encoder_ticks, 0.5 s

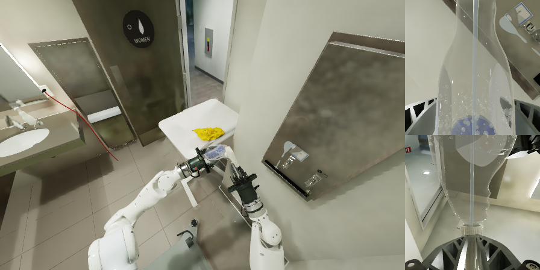R joints -32 -79 37 -67 -116 15 -44, 509 203 248, 9 88 48, -99 14 -9, 11. L joints 103 -56 -118 -125 -1 7 -17, 527 333 175, 97 -15 20, 2 -74 -67, 56. Camera 204 11 780, 40 57 -72, 82 -57 1
1685,1152,2466,1286,725,2218,1553,11,3220,1411,706,629,2033,2130,1852,56

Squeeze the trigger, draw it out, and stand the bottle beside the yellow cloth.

1693,1143,2464,1296,725,2215,1549,9,3220,1412,706,628,2033,2131,1852,15
